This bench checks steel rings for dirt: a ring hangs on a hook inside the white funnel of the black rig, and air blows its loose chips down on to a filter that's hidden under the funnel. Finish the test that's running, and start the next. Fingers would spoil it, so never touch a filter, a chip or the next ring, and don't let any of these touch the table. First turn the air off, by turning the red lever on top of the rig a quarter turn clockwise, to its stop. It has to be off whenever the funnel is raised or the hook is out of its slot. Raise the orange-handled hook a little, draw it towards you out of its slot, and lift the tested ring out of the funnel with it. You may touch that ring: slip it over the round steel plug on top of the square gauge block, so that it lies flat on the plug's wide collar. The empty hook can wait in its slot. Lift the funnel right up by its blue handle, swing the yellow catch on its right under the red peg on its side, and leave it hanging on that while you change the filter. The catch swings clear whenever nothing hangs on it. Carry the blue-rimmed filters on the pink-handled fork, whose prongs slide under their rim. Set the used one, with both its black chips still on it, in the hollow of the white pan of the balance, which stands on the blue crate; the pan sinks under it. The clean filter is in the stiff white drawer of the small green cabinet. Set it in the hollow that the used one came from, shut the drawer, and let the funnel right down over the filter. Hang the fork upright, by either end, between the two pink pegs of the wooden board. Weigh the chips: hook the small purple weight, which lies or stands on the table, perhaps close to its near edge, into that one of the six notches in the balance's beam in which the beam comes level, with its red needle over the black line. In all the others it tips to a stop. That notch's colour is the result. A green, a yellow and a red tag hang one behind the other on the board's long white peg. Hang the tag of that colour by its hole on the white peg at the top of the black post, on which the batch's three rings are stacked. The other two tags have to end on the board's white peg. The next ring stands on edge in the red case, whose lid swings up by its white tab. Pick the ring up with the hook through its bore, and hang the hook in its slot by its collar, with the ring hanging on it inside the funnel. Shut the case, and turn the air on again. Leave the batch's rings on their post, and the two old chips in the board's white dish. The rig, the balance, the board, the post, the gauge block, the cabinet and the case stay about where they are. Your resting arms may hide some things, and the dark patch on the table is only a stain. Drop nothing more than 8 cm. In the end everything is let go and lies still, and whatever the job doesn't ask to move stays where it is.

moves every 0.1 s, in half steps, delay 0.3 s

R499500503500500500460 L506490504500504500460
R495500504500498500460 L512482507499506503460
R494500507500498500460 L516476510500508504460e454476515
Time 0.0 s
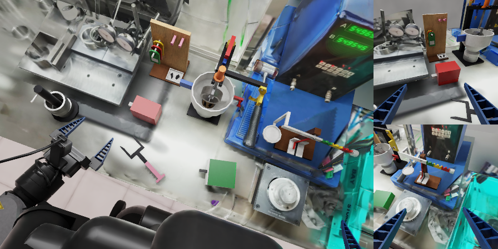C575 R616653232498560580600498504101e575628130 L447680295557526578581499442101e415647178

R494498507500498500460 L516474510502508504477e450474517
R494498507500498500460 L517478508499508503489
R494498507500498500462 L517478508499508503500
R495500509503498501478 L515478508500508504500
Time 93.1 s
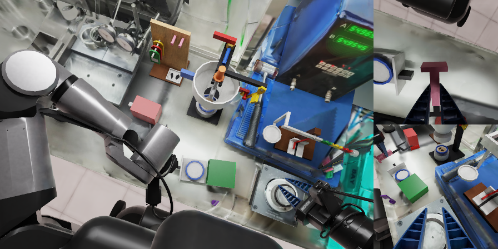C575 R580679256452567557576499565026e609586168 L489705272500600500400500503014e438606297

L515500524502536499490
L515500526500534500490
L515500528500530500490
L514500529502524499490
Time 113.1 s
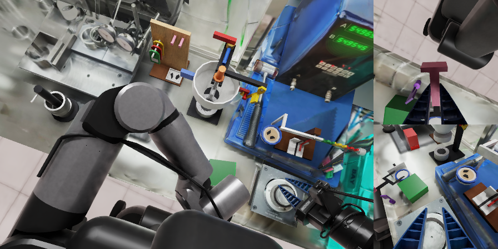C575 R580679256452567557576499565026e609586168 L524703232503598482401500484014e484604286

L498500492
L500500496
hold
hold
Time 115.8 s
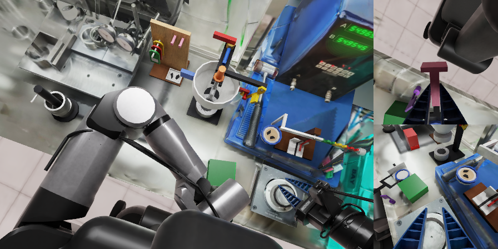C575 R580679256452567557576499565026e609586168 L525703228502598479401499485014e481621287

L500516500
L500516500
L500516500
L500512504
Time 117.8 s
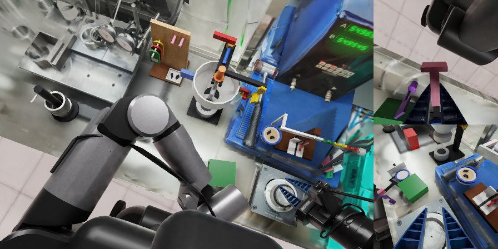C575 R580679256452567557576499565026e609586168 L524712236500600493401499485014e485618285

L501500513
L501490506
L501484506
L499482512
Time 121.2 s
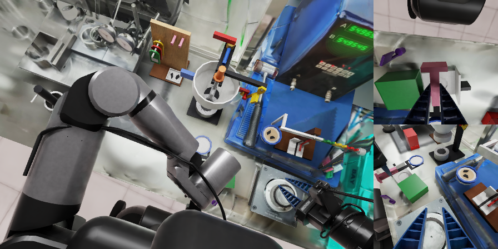C575 R580679256452567557576499565026e609586168 L519703259499600499403499523014e472604292

L491502528500514500490
L491502528500514500490
L489500529500514500490
L489500529500512500490
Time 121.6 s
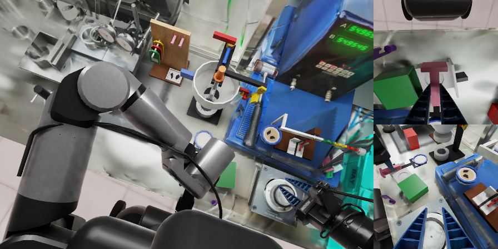C575 R580679256452567557576499565026e609586168 L517703265499600499406500535014e468603293

L489502529502512499490
L489502527500512500490
L490502527500512500490
L491500528500510500490
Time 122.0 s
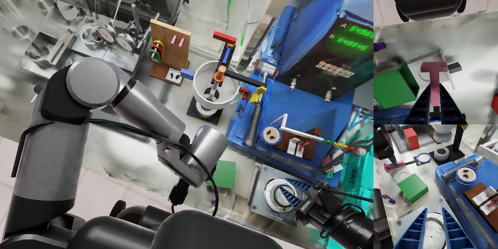C575 R580679256452567557576499565026e609586168 L515703271499600500411500545014e464603295

L489500529500510500490
L489500529500510500490
L489502527500510500490
L489502529500508500490
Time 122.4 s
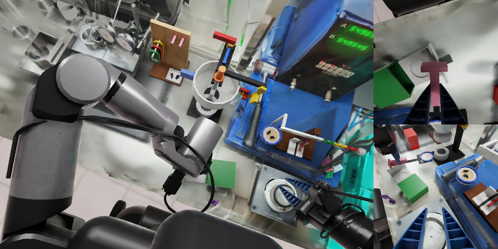C575 R580679256452567557576499565026e609586168 L513703276499600500415500553014e460602295

L489500529500508500490
L490500527500508500490
L490500527500506500490
L489500527500506500490
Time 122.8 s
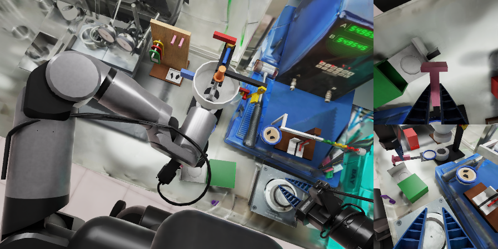C575 R580679256452567557576499565026e609586168 L511704282500600500421500561014e456602296

L488500530500504500490
L489502527500504500490
L489500527500504500490
L488500526500504500490
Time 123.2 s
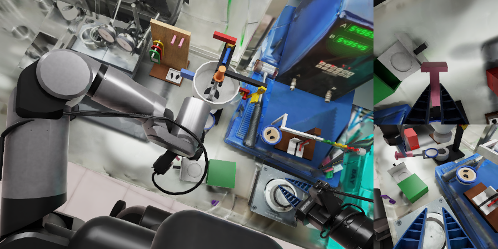C575 R580679256452567557576499565026e609586168 L509703288500600500424500565014e453602296

L493500519
L493500514500502500490
L492500517
L493500519500502500490
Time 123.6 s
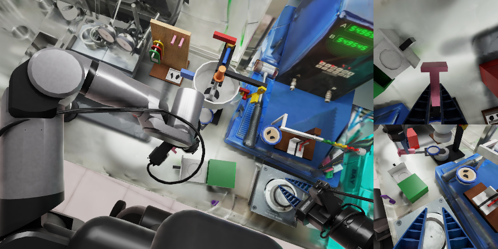C575 R580679256452567557576499565026e609586168 L507704292500600500426499568014e450602297

L495500518
L495500518500502500490e490510502
L496500515e490510502
L498500514500502500490
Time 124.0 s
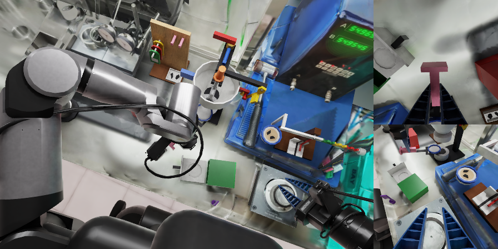C575 R580679256452567557576499565026e609586168 L506704295500600500428499570014e448602297

L501498513
L505498511
L508500507
L507500506
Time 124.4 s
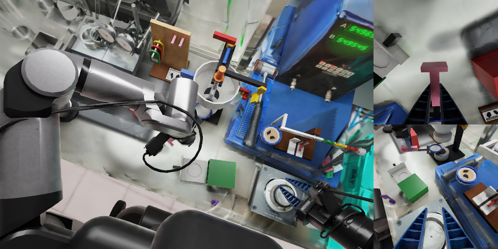C575 R580679256452567557576499565026e609586168 L505704298499600500430499571014e448603297

L505500506
L505498506
L507500506
L507500506
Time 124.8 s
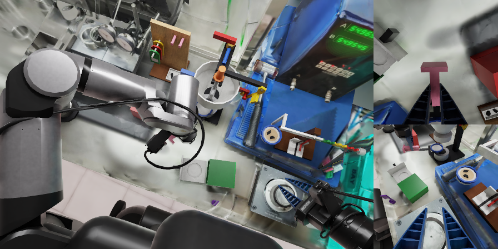C575 R580679256452567557576499565026e609586168 L506704300499600501429499571014e448604297

L507500506
L507498506
L507498506
L507500506
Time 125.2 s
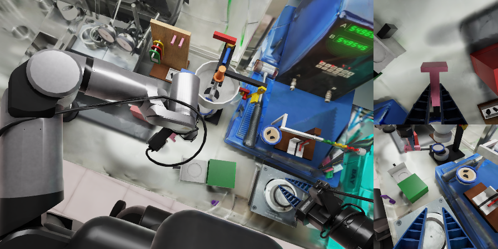C575 R580679256452567557576499565026e609586168 L507704301499600501429499571014e449604297

L507500506
L504500503
hold
hold
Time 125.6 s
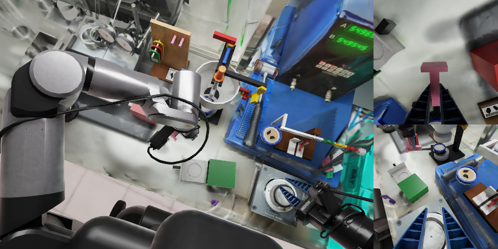C575 R580679256452567557576499565026e609586168 L508704302499600501429499571014e450604297

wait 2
L508500507
L515502513
L511506510
L504512505
L501514502
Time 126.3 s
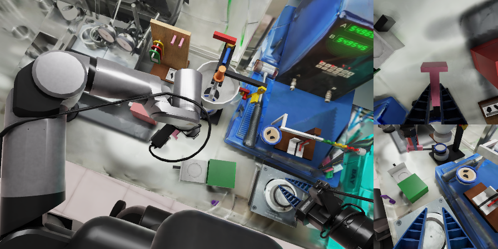C575 R580679256452567557576499565026e609586168 L510704304499600501429499571014e451605297

L500514500
L498510501
L498504501
L493502494
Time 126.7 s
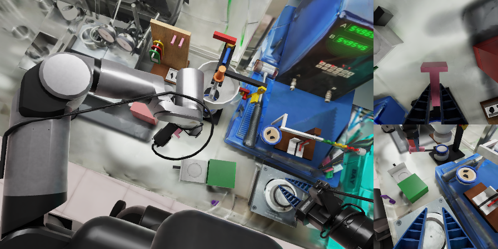C575 R580679256452567557576499565026e609586168 L511706304499600500429499571014e452606297

L485502487
L480502485
L480500485
L480500485
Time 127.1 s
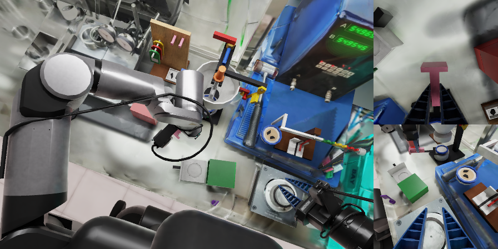C575 R580679256452567557576499565026e609586168 L510707303499600500429499571014e451606297

L482500484
L482500484
L482500484
L480500485
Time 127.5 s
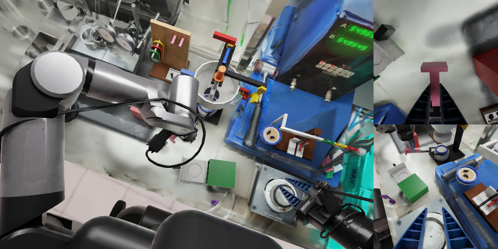C575 R580679256452567557576499565026e609586168 L506707300499600500429499571014e449606297

L480500485
L482500486
L482500486
L481506482
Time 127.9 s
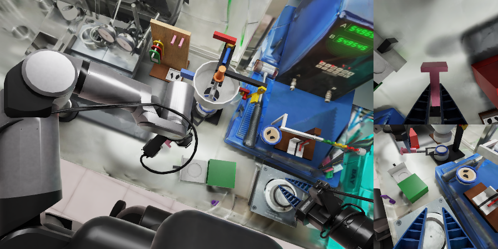C575 R580679256452567557576499565026e609586168 L502707296499600500429499571014e445605297

L478510482e478512499
L477514480e476516500
L480512481
L480512481
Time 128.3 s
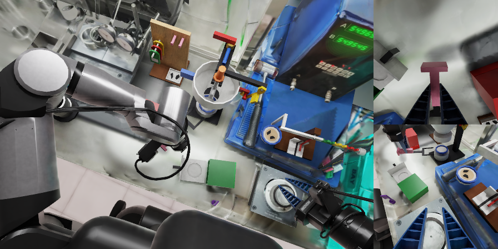C575 R580679256452567557576499565026e609586168 L499708293499600501429499571014e443604297

L478512482
L477514480
L481512482
L482518486
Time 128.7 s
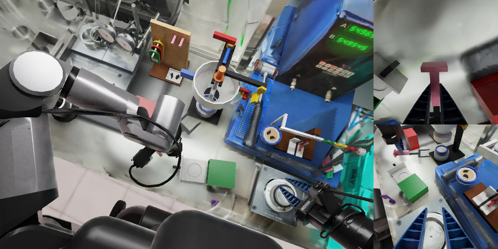C575 R580679256452567557576499565026e609586168 L495710289499600501429499571014e440607297

L487522491e486524498
L490526493e488530499
L497526495
L499522498
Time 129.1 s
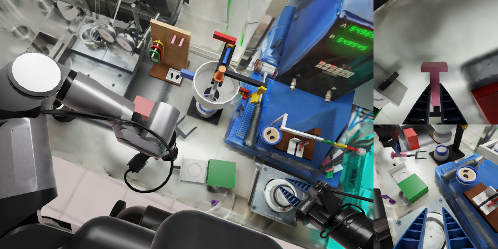C575 R580679256452567557576499565026e609586168 L492713287499600501430499571014e438608297

L499518498
L497510499499500498514
L499504498499500498513
L498502501500500500510
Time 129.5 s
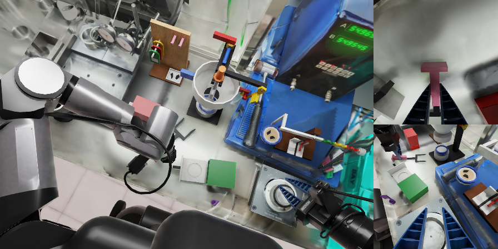C575 R580679256452567557576499565026e609586168 L492718286499600501430499571014e437613297

hold
hold
hold
hold
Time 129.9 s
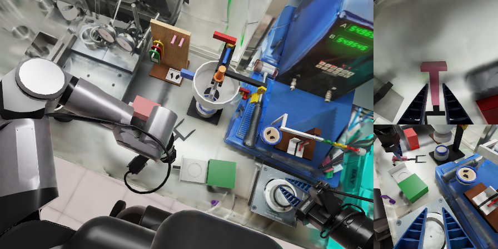C575 R580679256452567557576499565026e609586168 L492718286500600500429500571025e436611296

hold
L500454504497498499500
L502406508496494497500
L514404531496480491500
L516428539490470487500
L515440546489466485500
L516442548489464485500
L515444546490464487500
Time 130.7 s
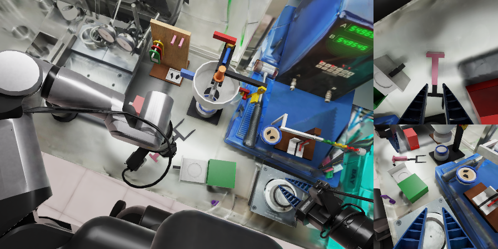C575 R580679256452567557576499565026e609586168 L492704288503600495423506564025e431605295

L515444546490466487500
L516444543487466486500
L515444546487466486500
L512446545487466486500
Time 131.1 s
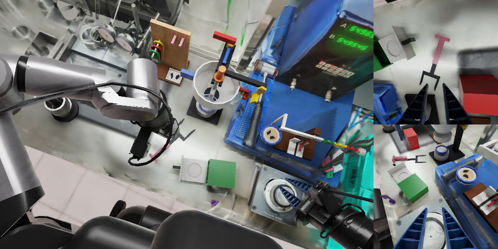C575 R580679256452567557576499565026e609586168 L495692298516598487410520538025e424600293

L511446543487464486500
L511448541488464488500
L511448541488466488500
L512448541488466488500
